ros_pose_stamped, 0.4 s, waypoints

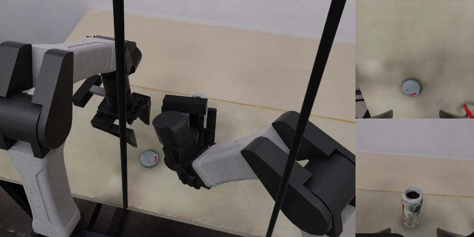R 374 70 107, 97 0 -26, 2 -100 7, 74. L 319 196 104, -1 0 -100, 99 -13 -1, 74. Camera -119 2 738, 62 14 -78, 22 -98 0
right_pose: {position: {x: 0.3737, y: 0.0705, z: 0.1065}, orientation: {x: 0.793, y: 0.032, z: 0.609, w: 0.021}}
right_gripper: {position: 0.0740}
left_pose: {position: {x: 0.3187, y: 0.1963, z: 0.1045}, orientation: {x: -0.751, y: -0.661, z: 0.003, w: 0.004}}
left_gripper: {position: 0.0740}

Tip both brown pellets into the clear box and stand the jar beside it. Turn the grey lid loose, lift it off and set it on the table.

finished: true
